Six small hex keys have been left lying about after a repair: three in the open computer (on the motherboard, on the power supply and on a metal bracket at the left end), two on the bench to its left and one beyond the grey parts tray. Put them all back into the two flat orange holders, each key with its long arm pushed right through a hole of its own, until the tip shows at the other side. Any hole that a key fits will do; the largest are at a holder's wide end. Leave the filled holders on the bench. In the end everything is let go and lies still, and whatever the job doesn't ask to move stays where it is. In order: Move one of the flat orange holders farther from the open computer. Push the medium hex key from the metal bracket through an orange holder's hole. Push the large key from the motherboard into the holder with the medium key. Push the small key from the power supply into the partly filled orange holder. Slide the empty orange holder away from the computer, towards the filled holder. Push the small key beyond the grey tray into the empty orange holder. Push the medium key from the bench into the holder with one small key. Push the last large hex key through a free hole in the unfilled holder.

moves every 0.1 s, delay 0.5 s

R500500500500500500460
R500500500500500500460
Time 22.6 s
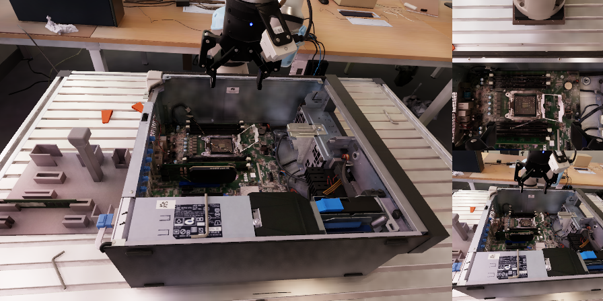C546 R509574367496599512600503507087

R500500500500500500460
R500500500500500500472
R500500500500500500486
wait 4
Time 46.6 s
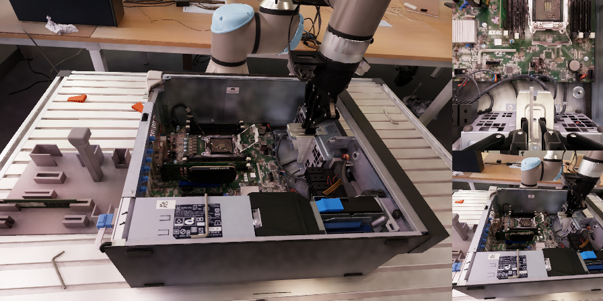C546 R554596364500600500492500600015

R500499499
hold
hold
hold
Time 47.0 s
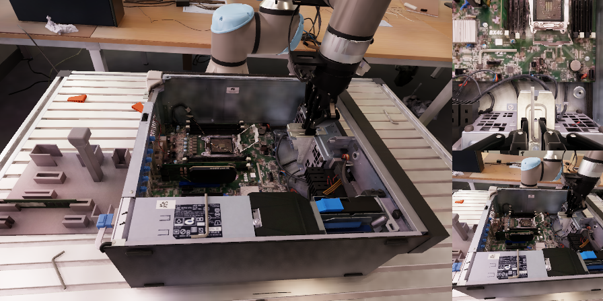C546 R554596364500600500492500600009

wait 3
R500494500
R500487500
R492481497500505500498
R484480495500511500498
R478479492500516500498
R479479492500516500498
R479479492500516500498
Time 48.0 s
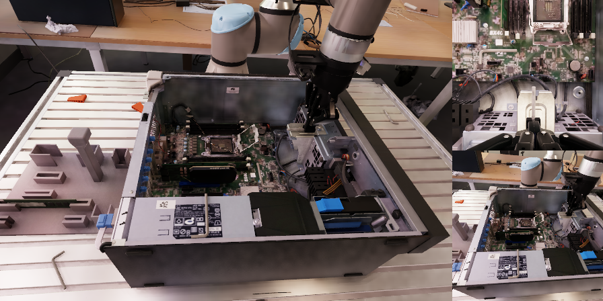C546 R554595364500600500492500600002

R479480492500516500498
R479480492500516500498
R479480492500515500498
R479479492500515500498
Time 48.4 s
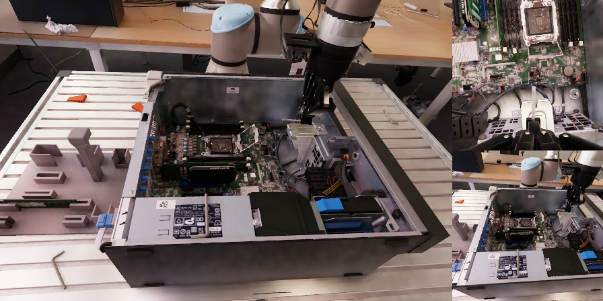C546 R548587362500600500506500600002

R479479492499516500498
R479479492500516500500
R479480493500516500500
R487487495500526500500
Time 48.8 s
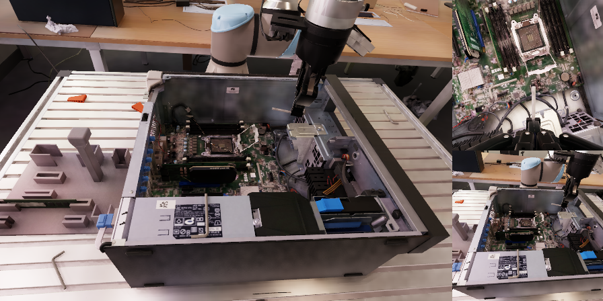C546 R540579359500600501527500596002

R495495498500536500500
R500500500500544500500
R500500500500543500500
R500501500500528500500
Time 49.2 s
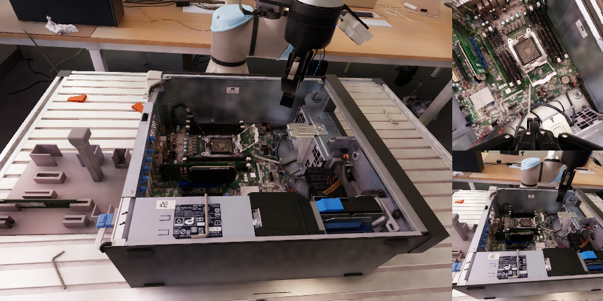C546 R533572357500600500543500590001

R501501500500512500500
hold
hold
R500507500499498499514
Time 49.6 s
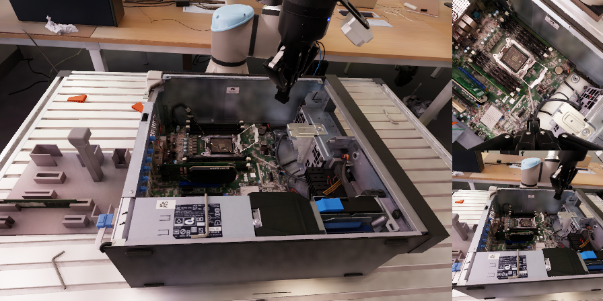C546 R531570356500600500577500563001

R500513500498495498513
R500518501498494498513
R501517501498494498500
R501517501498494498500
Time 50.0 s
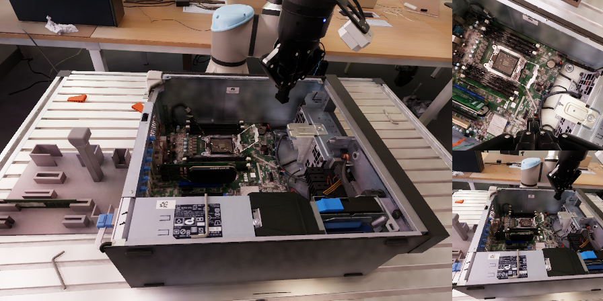C546 R531570356500600500587500549001

R501516500498494498500
R500515500498494498500
R500516500498494498500
R500518501498493498500
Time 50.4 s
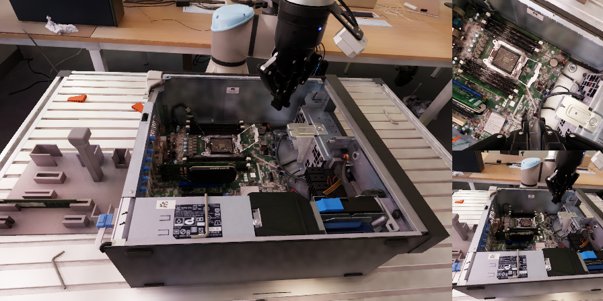C546 R531574355502600498585500553014

R501518501498493498500
R501518501498494498500
R501516500499495498500
R500516500499495498500
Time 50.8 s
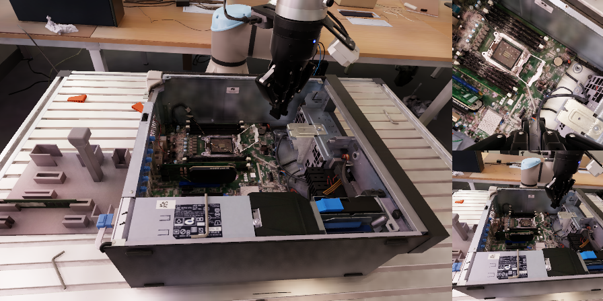C546 R531579355504600495580499560014

R500516500499494498500
R500518501498493498500
R501517501498494498500
R501515501498495498500
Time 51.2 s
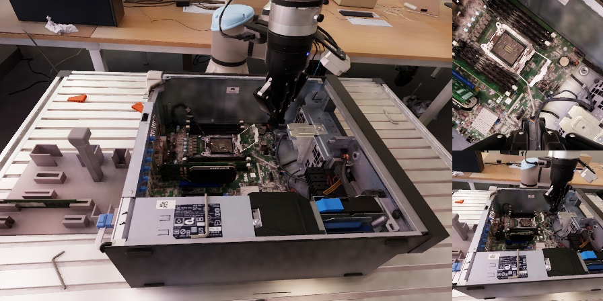C546 R531585355507600493575499566014

R501513501499495499500
R500511501499496499500
R500511501499496499500
R500510501499497499500
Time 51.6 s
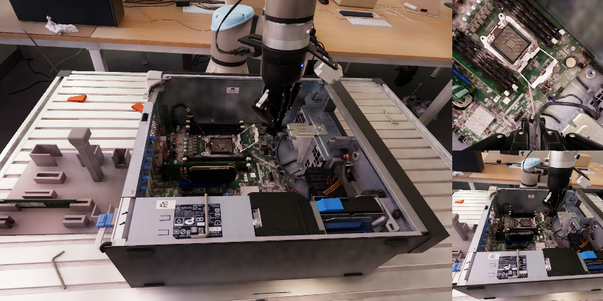C546 R531591355510599492570499571014

R501510501499496499500
R501509501499497499500
R501508501
R500507500500498499500
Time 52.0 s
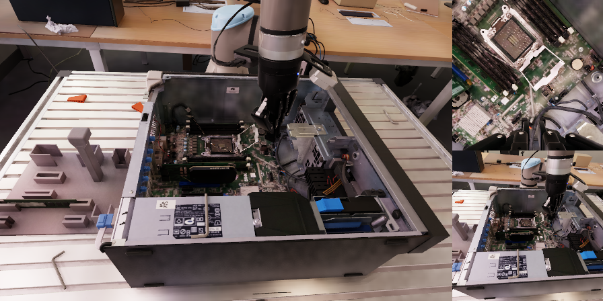C546 R532595355512599490566499575014

R500507500
R500507501500498499500
R501506501499498499500
R500505501
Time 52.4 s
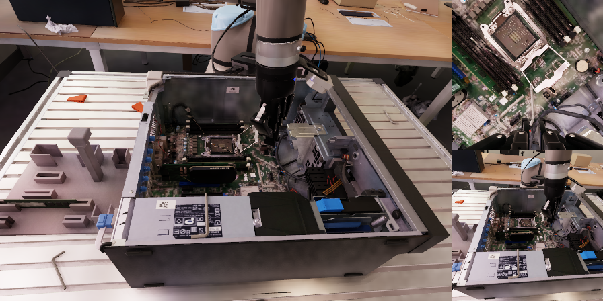C546 R532598355514598489562500578014

R500505501
R500505501500499500500
R500504501
R500504501500498500500
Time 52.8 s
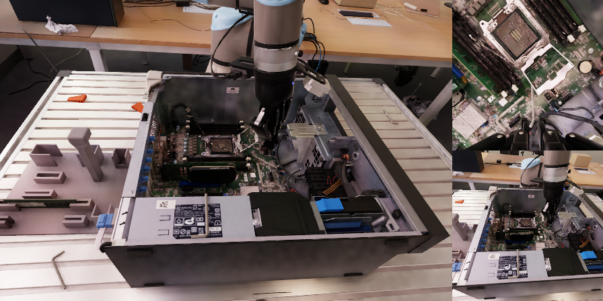C546 R532600355515598489561499579014

R501504501
R501504501
R501504501500499499500
R500504501
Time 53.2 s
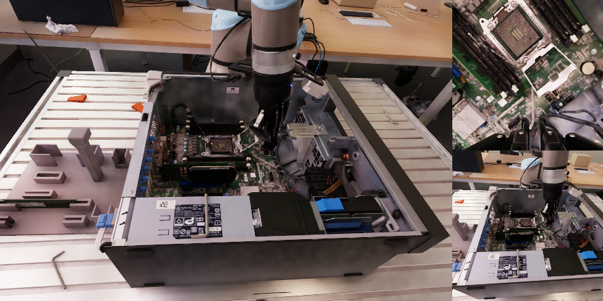C546 R532601355516598489559500580014

R500504501
R500504501500499500500
R501504501
R501504501500498499500
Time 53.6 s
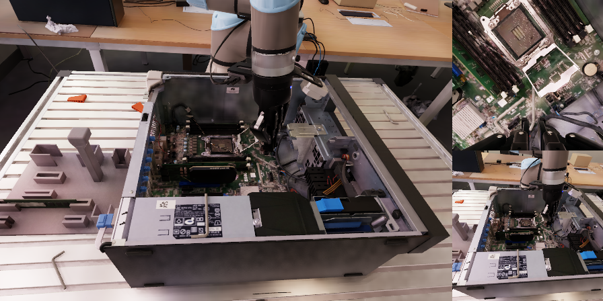C546 R532602355516598489558500581014

R501502501
hold
hold
hold
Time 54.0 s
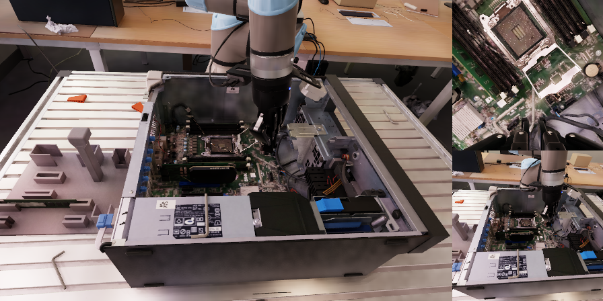C546 R532603355517598489557500582014

hold
R501511500
R503531500
R504539500
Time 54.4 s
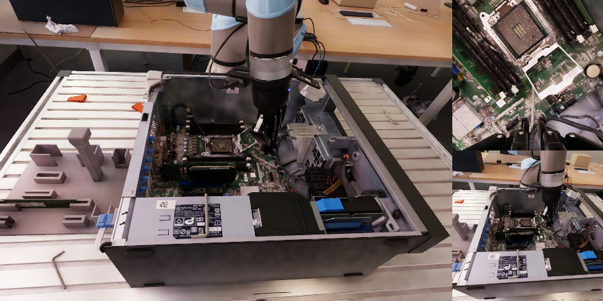C546 R532604355518598489556499583014

R503526501
R501508500
hold
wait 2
R500501500
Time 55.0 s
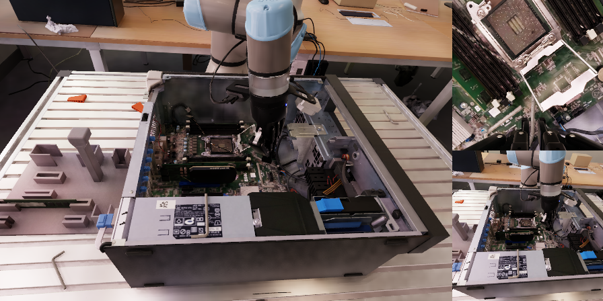C546 R533613355518598489556499583014

R500502500
R500503501
R500503501
R500503500
R500503500
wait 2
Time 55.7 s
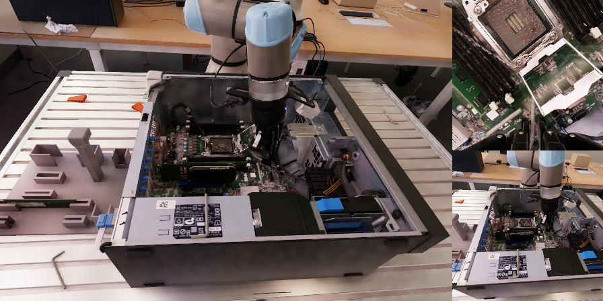C546 R533615355518598489556499583014

hold
hold
hold
hold
